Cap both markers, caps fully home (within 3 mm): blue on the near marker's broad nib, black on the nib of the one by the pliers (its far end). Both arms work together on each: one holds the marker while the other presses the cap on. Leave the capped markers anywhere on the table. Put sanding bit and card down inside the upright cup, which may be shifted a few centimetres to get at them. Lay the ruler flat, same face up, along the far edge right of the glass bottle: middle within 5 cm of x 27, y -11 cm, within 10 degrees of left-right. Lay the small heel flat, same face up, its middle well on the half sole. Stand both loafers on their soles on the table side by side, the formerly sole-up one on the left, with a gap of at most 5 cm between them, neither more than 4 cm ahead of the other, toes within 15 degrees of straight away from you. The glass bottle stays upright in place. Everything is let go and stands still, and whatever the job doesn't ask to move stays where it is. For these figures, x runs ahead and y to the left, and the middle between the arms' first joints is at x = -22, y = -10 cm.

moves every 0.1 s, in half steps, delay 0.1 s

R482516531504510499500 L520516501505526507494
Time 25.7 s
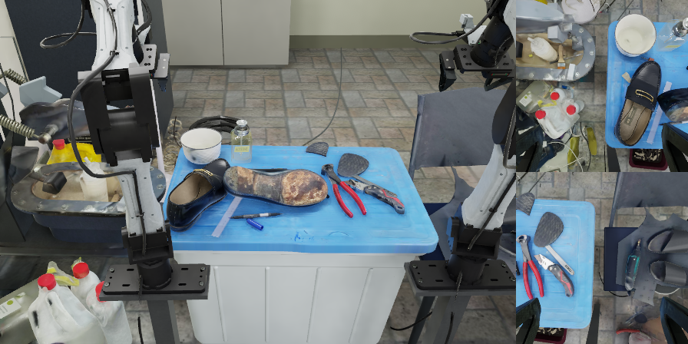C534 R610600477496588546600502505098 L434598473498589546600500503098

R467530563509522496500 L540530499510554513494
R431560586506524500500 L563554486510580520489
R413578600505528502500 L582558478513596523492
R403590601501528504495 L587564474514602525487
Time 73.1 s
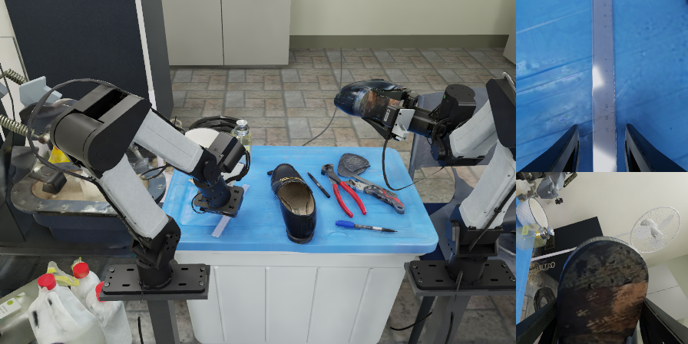C534 R561613486414492551520404518065 L479673459515587547595501468038

L498508494
L497508493
L497508493497500503462
L497508493497500503462
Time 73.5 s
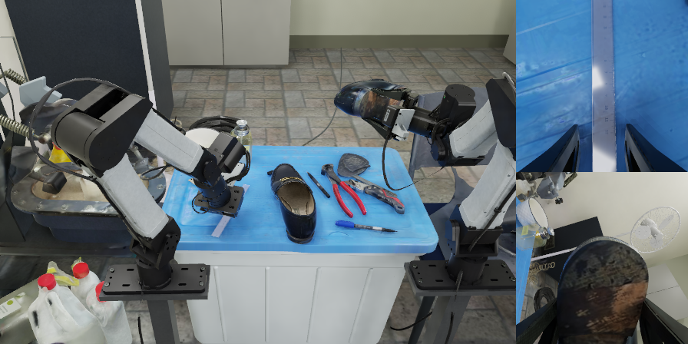C534 R561613486414492551520404518065 L479673460515587548595501469028

L497508493496500501483
L496508491496500501483
L496508491496500501483
L488488481491500506490
L481468473485500510490
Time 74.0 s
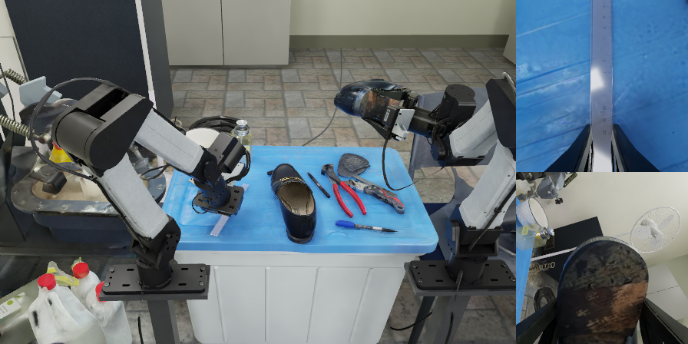C534 R561613486414492551520404518065 L479673460515586548595501469018

L511434500487524505490
L546406533491546499490
L576388577499564492490
L585384600504574490490
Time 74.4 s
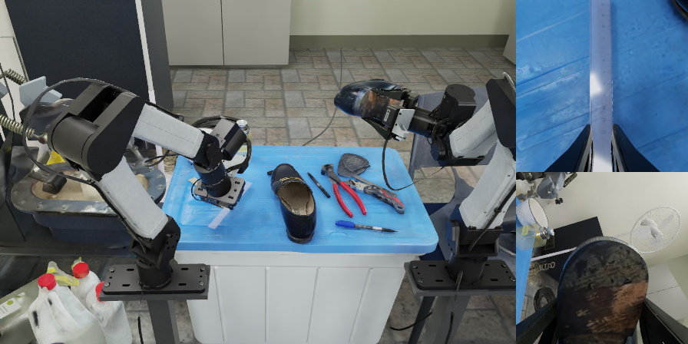C534 R561613486414492551520404518065 L481665460517591539591500459018

L587398610505578491490
L586408612508580493490
L589432615508580493490
L588448618508578493490
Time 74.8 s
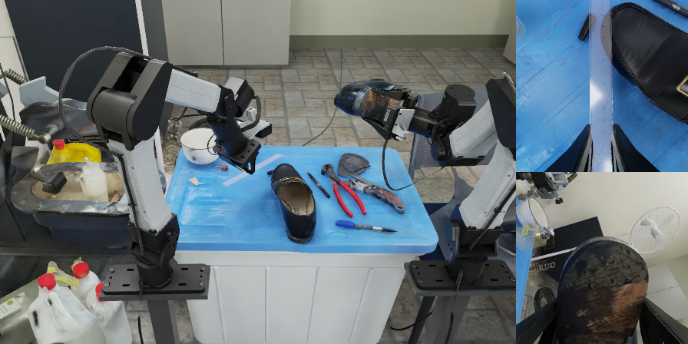C534 R561613486414492551520404518065 L494653479531591529573496432018

L586466612504578494490
L582474607500578494490
L578474604500576494490
L574474604497576493490
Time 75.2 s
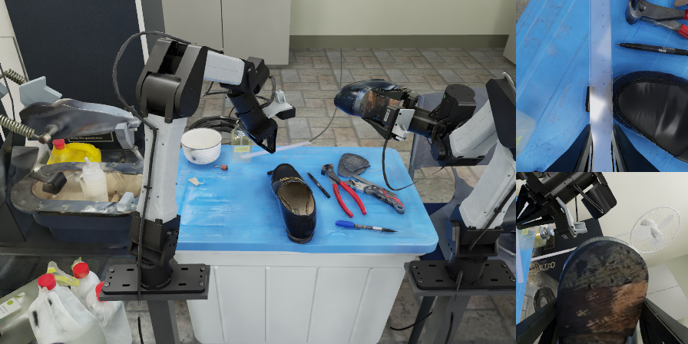C534 R561613486414492551520404518065 L508652500540591514545494411018

L571492607509568490490
L565510608521562487490
L538546562516548491490
L520566533512536493490
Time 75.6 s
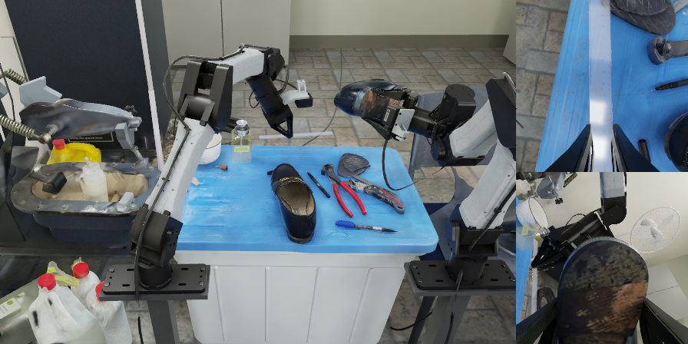C534 R561613486414492551520404518065 L521655522546588506516499401018

L501560502505526496490
L497542499502518495490
L502514510506512493490
L504498516507508491490
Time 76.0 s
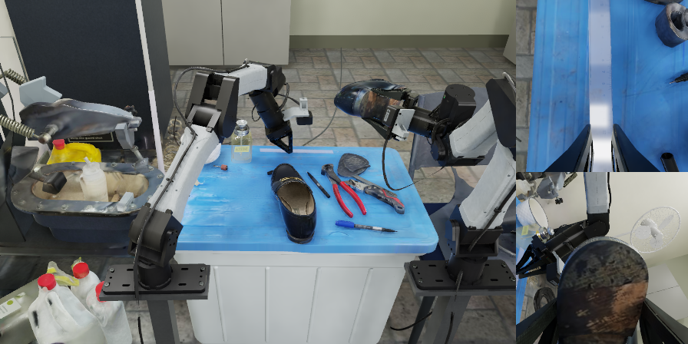C534 R561613486414492551520404518065 L521667521545589498504496400018

L506490515507506491490
L506484515507504491490
L506484515507504491490
L506486515508502493490
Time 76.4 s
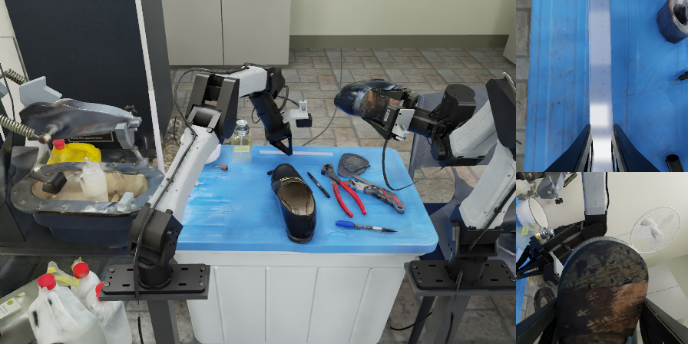C534 R561613486414492551520404518065 L521668521546589498503496400018

L505486513506502493490
L504488509505502496490
L502490506
L502490506
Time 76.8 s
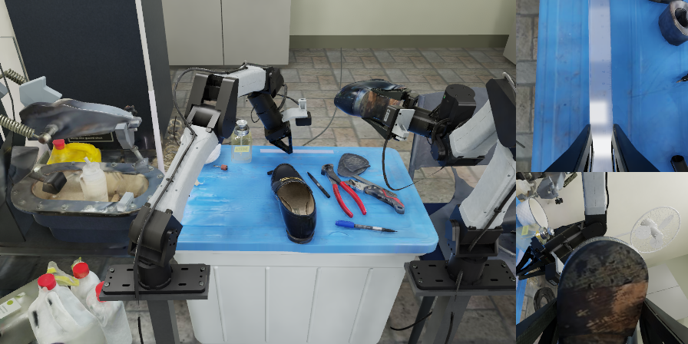C534 R561613486414492551520404518065 L521667522548588499502498400018

L501494504
hold
hold
L499504496
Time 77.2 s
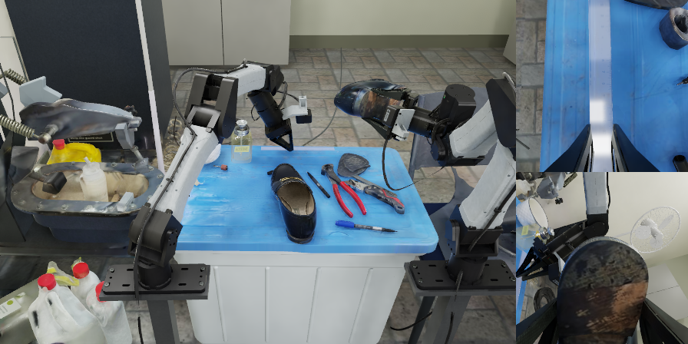C534 R561613486414492551520404518065 L521666523549587500501500400018

L499504498
hold
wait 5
L500508504
L500518511
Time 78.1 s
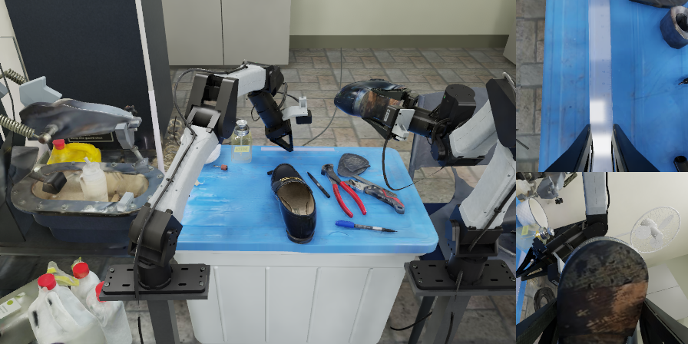C534 R561613486414492551520404518065 L521667523549587500501500400018

L501526513
L498530512
L496526506
L496518506
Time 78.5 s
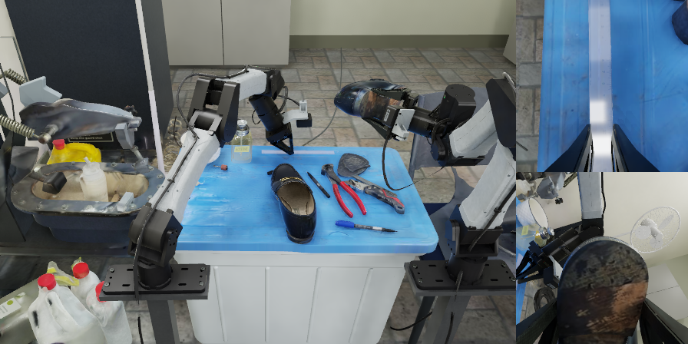C534 R561613486414492551520404518065 L522671524548588500501499400018

L497508503
L496508501
L496508501
L496506500
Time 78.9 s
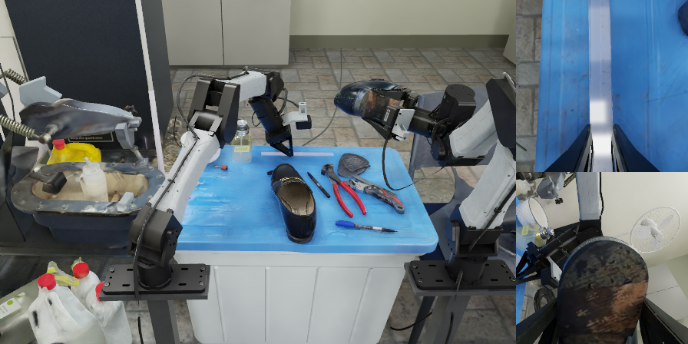C534 R561613486414492551520404518065 L522672525548588500502499400018

L496502500502500499529
L496502500502500499529
L497500499500500500523
L497498503
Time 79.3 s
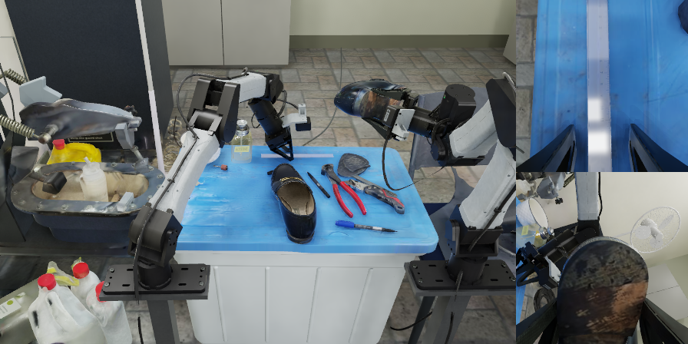C534 R561613486414492551520404518065 L522673524549587499501498400045

L496498501
L496496501
L497496503
L497496503
L491480499
L487466494498500501500
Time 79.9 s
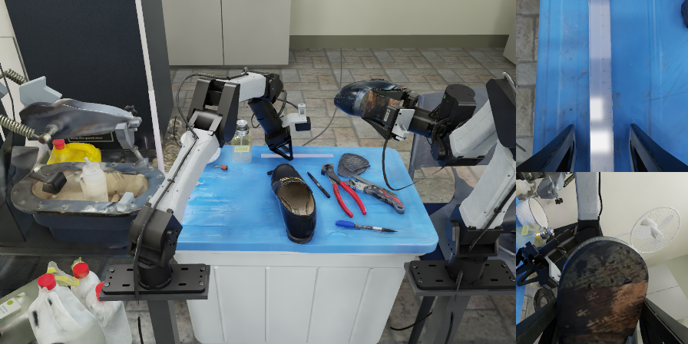C534 R561613486414492551520404518064 L521673525548587500502499400045

L484438487
L482412481501500497500
L487390468507498495500
L492372454510498494500
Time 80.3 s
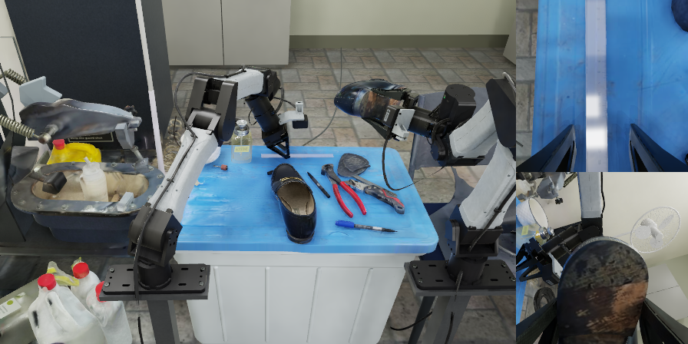C534 R561613486414492551520404518064 L518669523547588498502497400045

L493368462518478491500
L495374476526460490500
L480390482526432490500
L473396485527412487500
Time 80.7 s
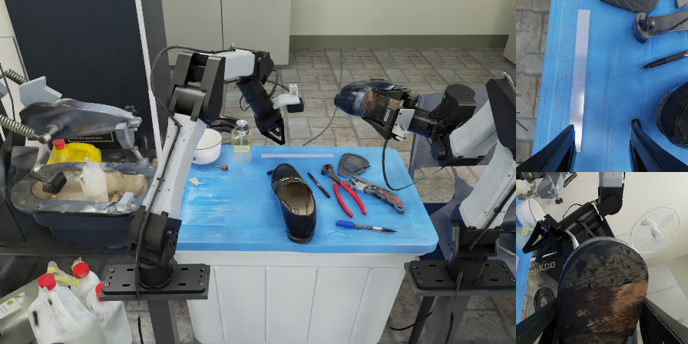C534 R561613486414492551520404518064 L513652515547588508513502401045

L464402480527402487500
L460402480529396486500
L451412479531394486495
L441424476530392484495
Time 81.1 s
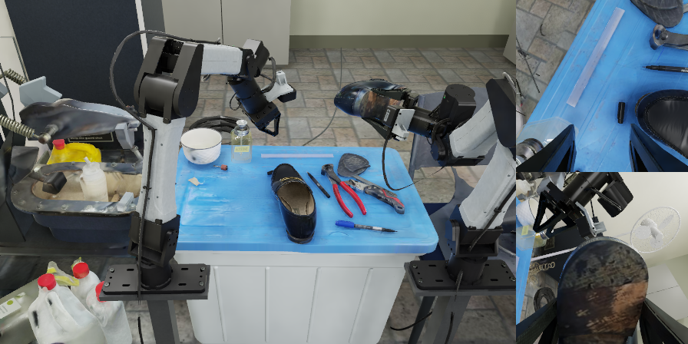C534 R561613486414492551520404518064 L505640506537586536554512417045

L429442473528392484495
L419454470528392484500
L412464468532392483500
L408468468535392484500
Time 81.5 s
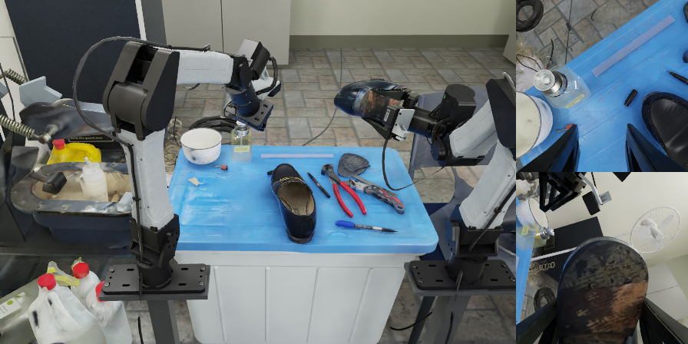C534 R561613486414492551520404518064 L495634498515580558586517453040

L416482478538394481500
L423494486539394480500
L444530499539394480495
L461556511539396480495
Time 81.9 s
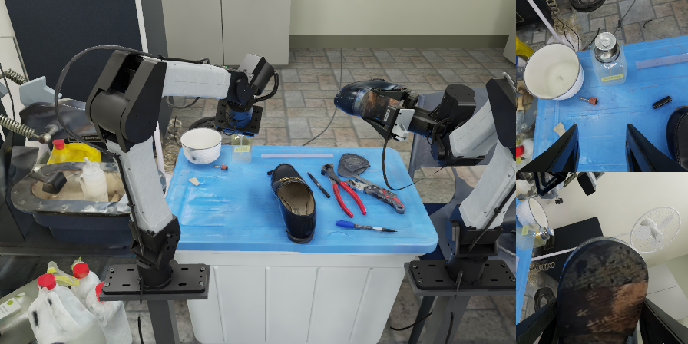C534 R561613486414492551520404518064 L483635492488572568599517501038

L476594520535398484500
L480618519529400486500
L487602520528412489500
L494578522529422491500
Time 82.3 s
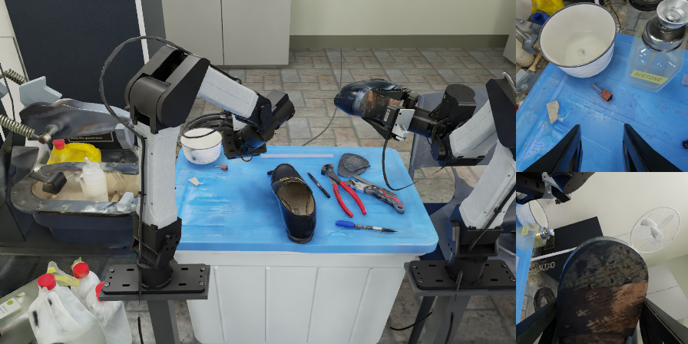C534 R561613486414492551520404518064 L481654494458568560588513546035

L500546522527442491500
L503532518522458496500
L498512505517474500500
L496500500512484502500
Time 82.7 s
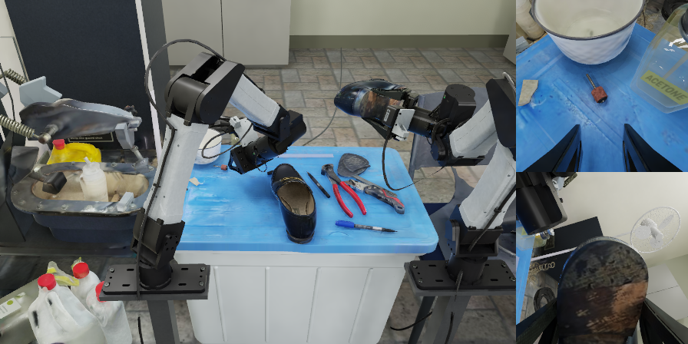C534 R561613486414492551520404518064 L483664499446566553572503570035

L491494493509492505500
L493492494505496507500
L494494496505498507500
L494494496504498509500
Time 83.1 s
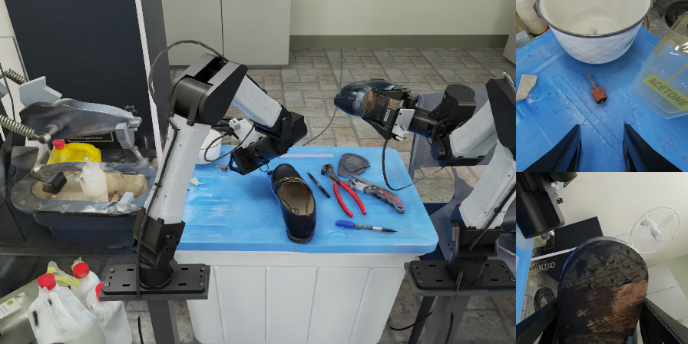C534 R561613486414492551520404518064 L482665499444565552569500573035

L496496495503498507500
L499498496
hold
hold
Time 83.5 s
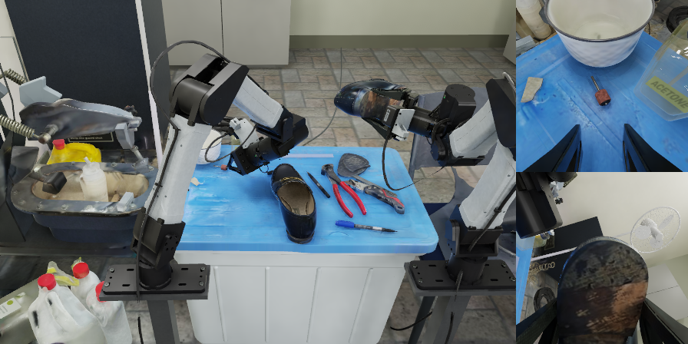C534 R561613486414492551520404518064 L482664498442562552568501574035

hold
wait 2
L484500515500498500500
L469500530500494500500
L467500535500492500500
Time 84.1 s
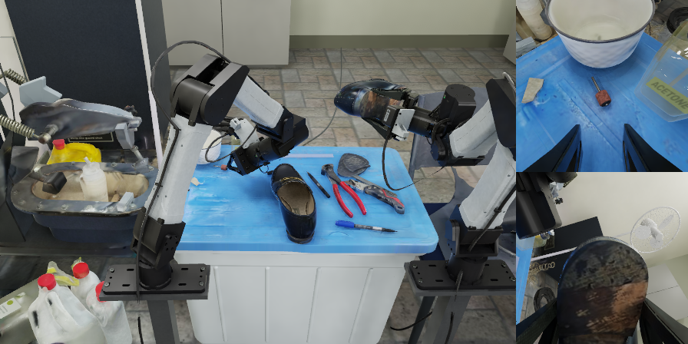C534 R561613486414492551520404518064 L481664498441562552567502574035

L467500535499492498500
L478512532501496497500
L487526531505500496500
L485536527
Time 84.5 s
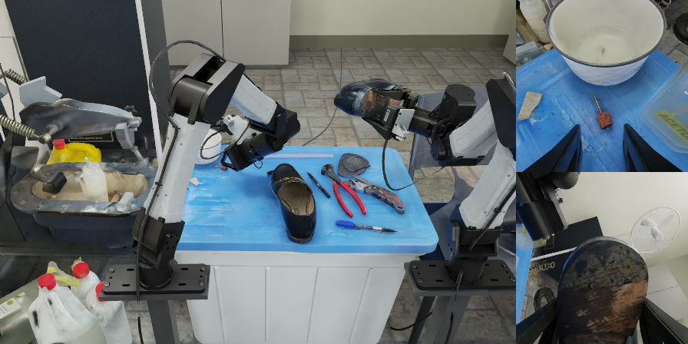C534 R561613486414492551520404518064 L477664503439562550564501577035

L480540521501502497500
L478540511
L483538505496502501500
L489534500
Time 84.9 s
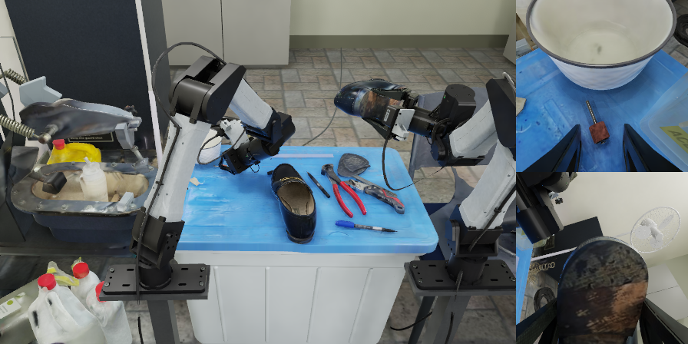C534 R561613486414492551520404518064 L475669506440561551564499577035

L494530496
L496522495
L498518494
L498514494
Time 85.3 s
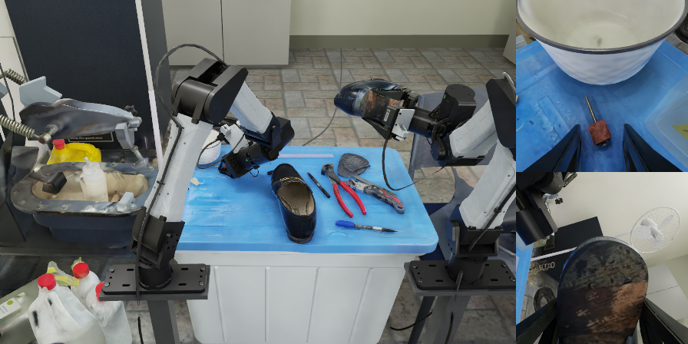C534 R561613486414492551520404518064 L475672506439561551564500577035

L496512495
L494512496
L494512496
L495510498
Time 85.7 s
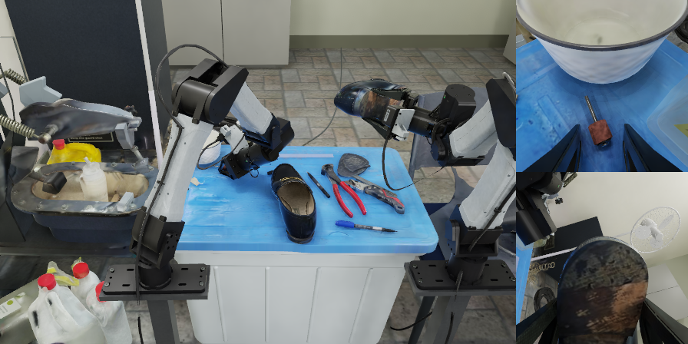C534 R561613486414492551520404518064 L475673506439561551564500577035

L499510496
L500510496493500499500
L500510496493500499500
L500510496493500499465
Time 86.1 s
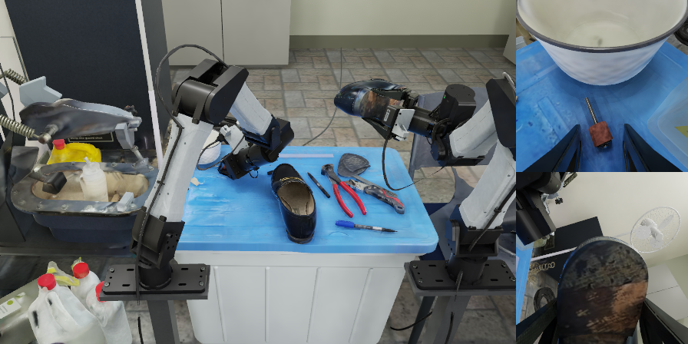C534 R561613486414492551520404518064 L474673506439560551564500577035

L500510496493500499465
L504510499497500497484
L504510499497500497483
L504508499497500497483
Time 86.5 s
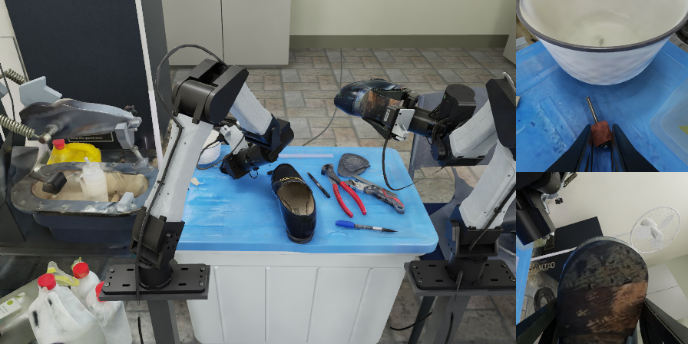C534 R561613486414492551520404518064 L474673506438560551564501577017

L503480497495502498490
L503452497494504496490
L504428479474534489490
L509404462455562484490
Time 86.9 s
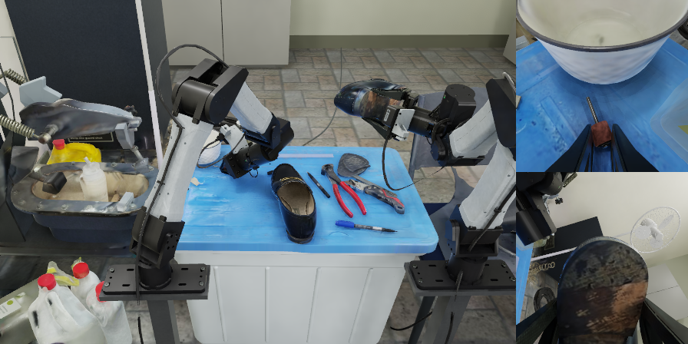C534 R561613486414492551520404518064 L474673505440564549566504575017

L498380447447584480490
L495366450448594478490
L480390465449600480490
L468416480449604481490
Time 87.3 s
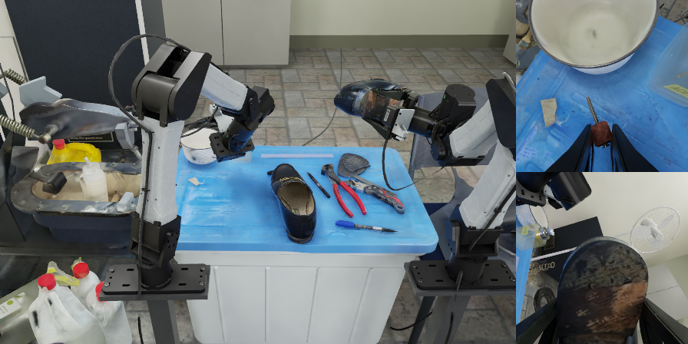C534 R561613486414492551520404518064 L473658497468584544588510546017

L450448516450598483490
L444456548456594481490
L456464584466582486490
L469482594470574490490
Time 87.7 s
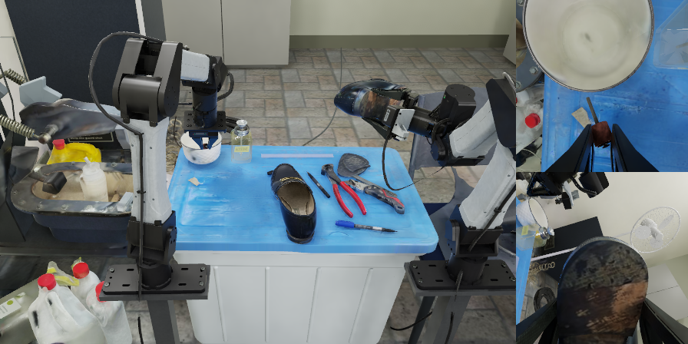C534 R561613486414492551520404518064 L462651502493596526600505506017

L486486590485556495490
L494478582497542499490
L495468547505526502490
L495464526508516503490
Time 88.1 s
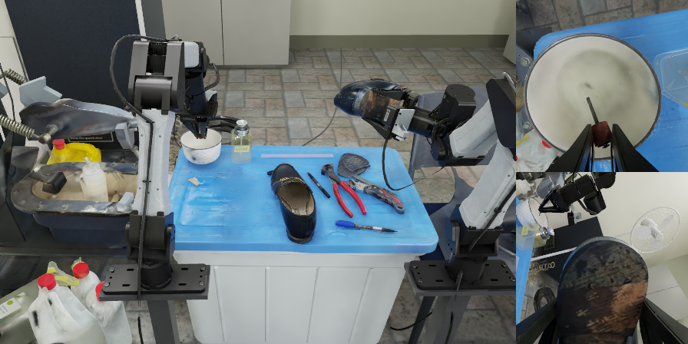C534 R561613486414492551520404518064 L459654518504599516598499481017

L490468506509508505490
L488468509509504505490
L490468513511502506490
L489468515513500506490
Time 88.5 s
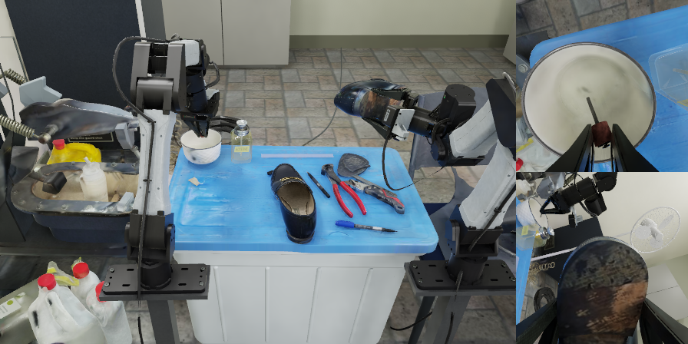C534 R561613486414492551520404518064 L459653518506599513597498476017

L489470515513500506490
L490472513512500504490
L494472511510500503490
L496474510510498503490
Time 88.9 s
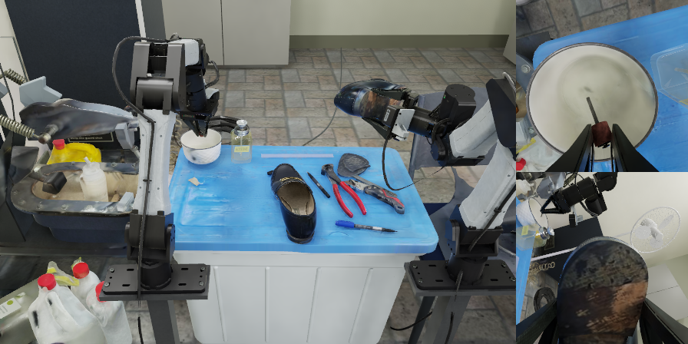C534 R561613486414492551520404518064 L458653519505599514597499476017

L499478507507498501490
L499486503
L503496501
hold
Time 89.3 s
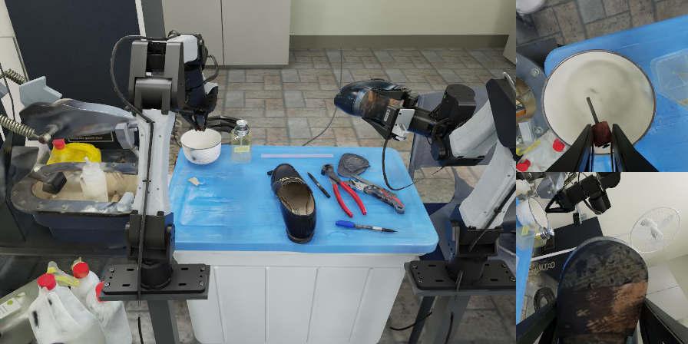C534 R561613486414492551520404518064 L458649520504598518597501476017

L502504499
L502504499
L502504499
L502504499
L502506499
L502506499
L502506499
L502506499
L501526514504500499490
L499546530508502499490
L500570532506502500490
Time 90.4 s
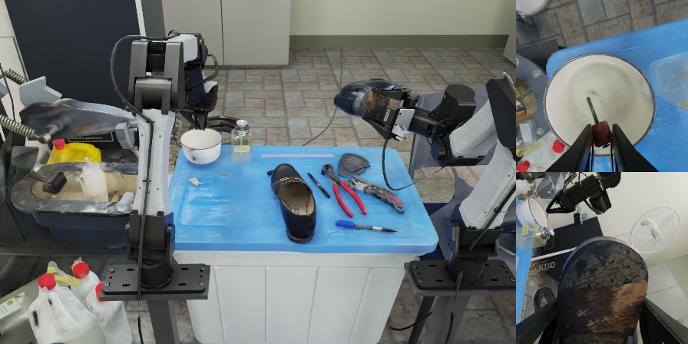C534 R561613486414492551520404518064 L458649521504598520597501476017

L497592525
L496602512494502500490
L494598502492502501490
L493582494492500501490
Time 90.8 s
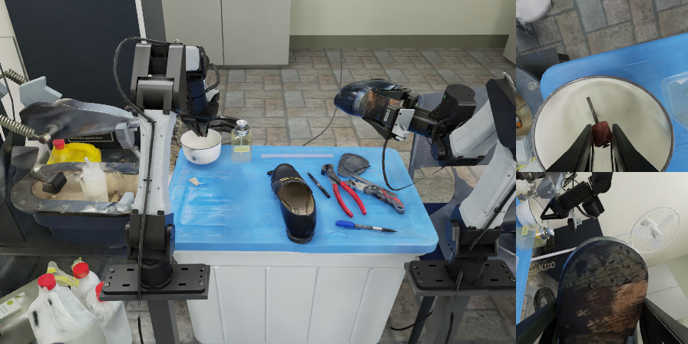C534 R561613486414492551520404518064 L458658525504597522597501476017

L493570488492500501490
L493552488494500500516
L494542490494502500516
L494536491494502500514
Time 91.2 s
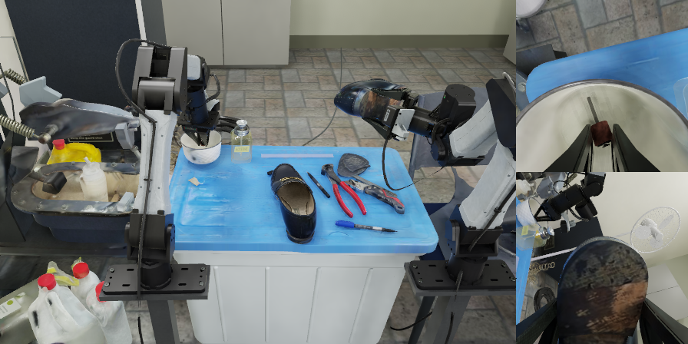C534 R561613486414492551520404518064 L458664524504598521597501476025

L494532491494502500500
L494534490492500501500
L494534490492500501500
L494530490492500501500
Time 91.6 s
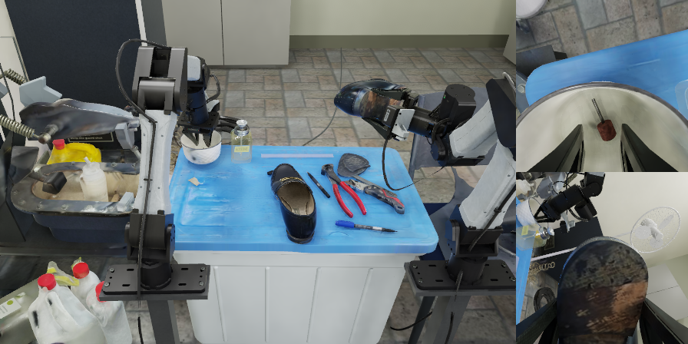C534 R561613486414492551520404518064 L458665524504598521597501477032

L496520491
L497472477490502502500
L498428462484502502500
L495374476496490501500
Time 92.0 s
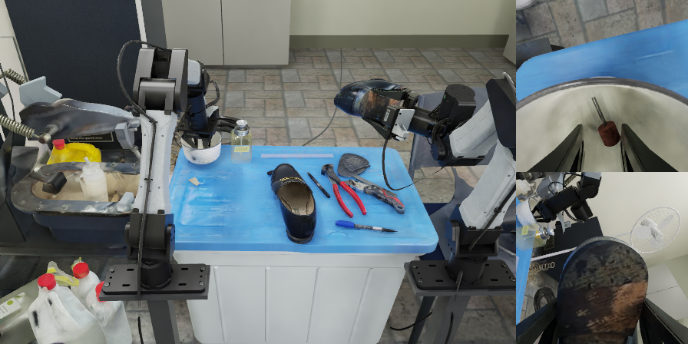C534 R561613486414492551520404518064 L457668522503599516597500477032

L494332496512476502500
L489330461521442504500
L484336422525412507500
L484380386526396505500
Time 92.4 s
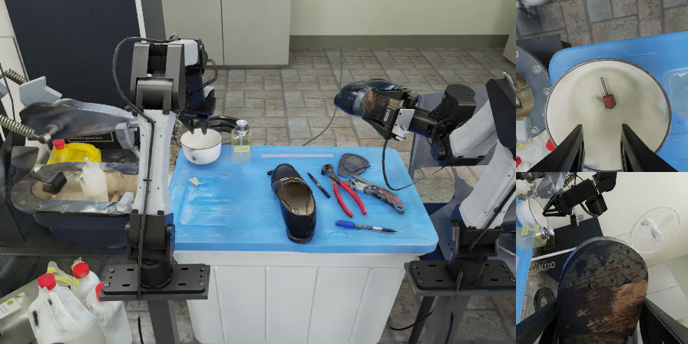C534 R561613486414492551520404518064 L456650520500598519600502491032

L493424380529394501500
L499502406530398499500
L499550442532402498500
L499584470527414498500
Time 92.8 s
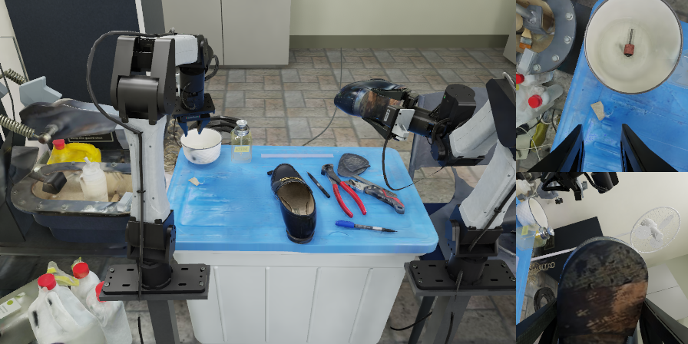C534 R561613486414492551520404518064 L455644499486596523593504537032

L500592483523426499500
L500566489518444501500
L501548493512460504500
L501522502510476503500
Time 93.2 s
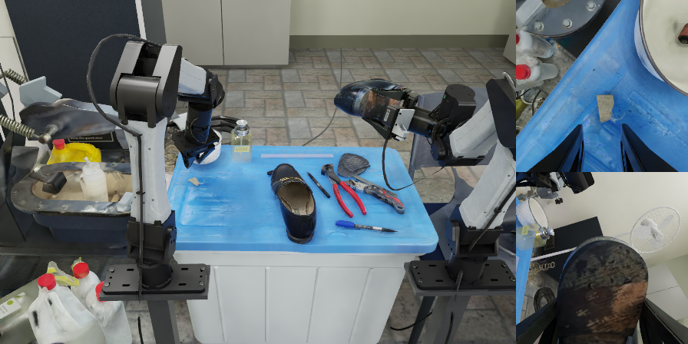C534 R561613486414492551520404518064 L455660491478596520576504565032

L499506503508486503500
L498494505508492503500
L500492504506494504500
L498492501504496505500
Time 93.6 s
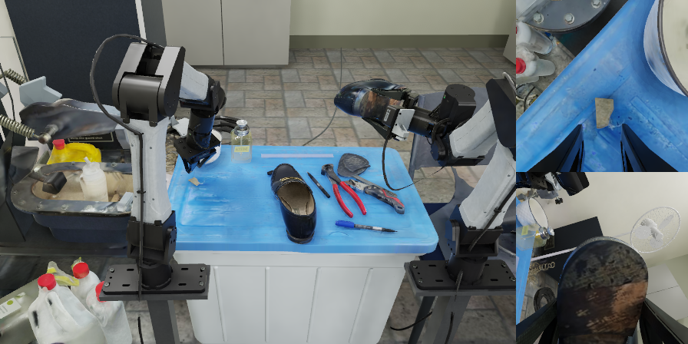C534 R561613486414492551520404518064 L455663491477595521571502570032

L497492499502496506500
L499492498
L499494498
L500494500
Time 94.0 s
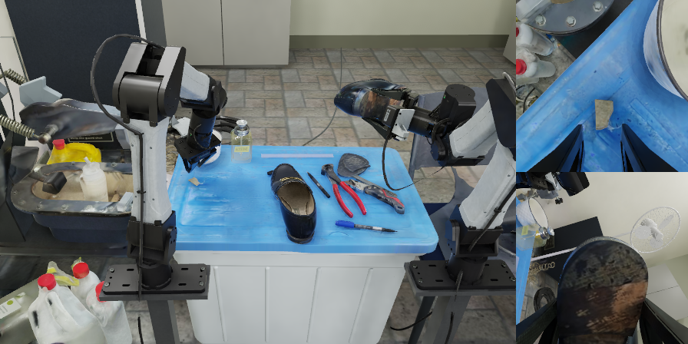C534 R561613486414492551520404518064 L455663492475595521570502571032

L500494500
L500494500
L500496500
L501496502
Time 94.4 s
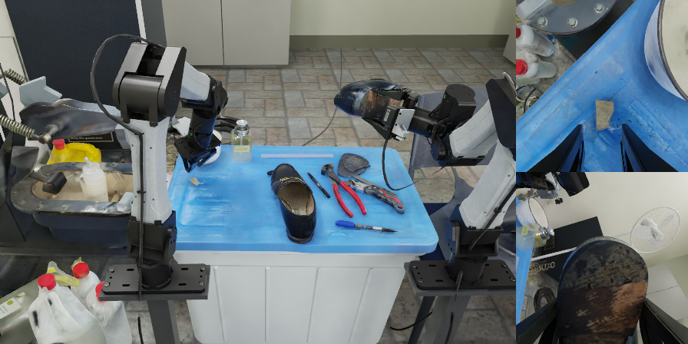C534 R561613486414492551520404518064 L455663491474594521569503572032

L501496502
L501496502
L501496502
L501508513506502498500
L499522520507502497500
L497536519507502497500
L493552509
